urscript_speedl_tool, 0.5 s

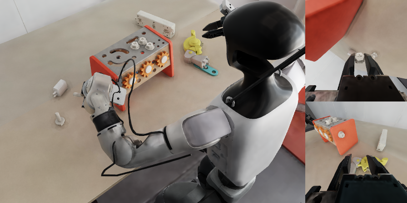R 190 651 841, -91 40 7, 11 8 99, 38. L -194 678 563, -33 82 46, -19 42 -89, 23. Camera 780, 0 78 62, 100 0 0

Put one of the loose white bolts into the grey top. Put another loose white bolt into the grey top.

speedl(in_tool([0.000, 0.000, 0.000, 0.00, 0.00, 0.00]), a=5) # right
rq_move(133) # right
speedl(in_tool([0.015, -0.042, -0.062, 0.32, -0.17, -0.63]), a=5) # left
rq_move(234) # left
